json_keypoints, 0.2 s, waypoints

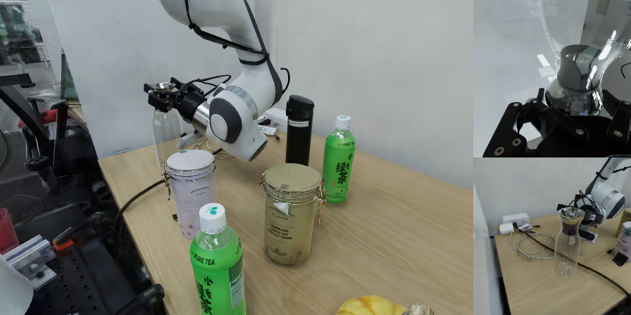R 457 283 262, -21 90 38, -97 -23 1, 88. Camera 126 -414 394, 58 68 -44, 74 -67 -5
{"arm": {"points": [482.4, 174.6, 216.7, 509.5, 295.2, 261.9, 404.4, 270.2, 262.6]}}

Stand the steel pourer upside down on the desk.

{"arm": {"points": [481.6, 174.7, 220.7, 507.0, 295.1, 265.2, 405.3, 271.0, 265.8]}}
